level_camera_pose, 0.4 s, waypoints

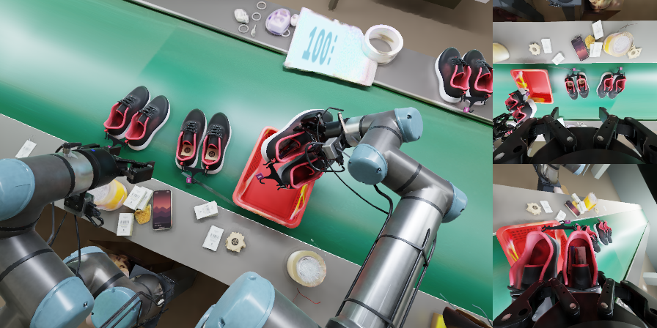R 171 756 323, -58 78 22, -48 -55 68, 74. L -260 599 208, 20 87 46, -92 1 40, 88. Camera 1025, 0 95 31, 100 0 0
R543689331442578522452445568074 L435650302520587546408501540088

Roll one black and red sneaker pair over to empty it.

R537687336436569534459433562035
